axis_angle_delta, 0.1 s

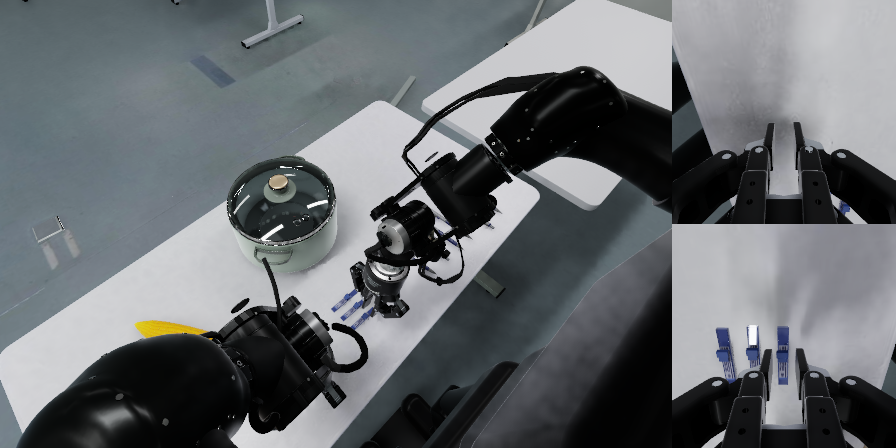R 318 -2 41, -1 15 -99, -100 -4 1, 22. L 283 162 43, 0 -8 -100, 100 2 0, 19. Camera 166 219 725, 43 -36 -83, -64 -77 0

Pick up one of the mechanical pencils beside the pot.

right position: 0.1 -0.6 0.7; rotation: -0.01 -0.01 -1.00 1.1; gripper: 2.2
left position: 0.0 0.0 0.0; gripper: 1.9
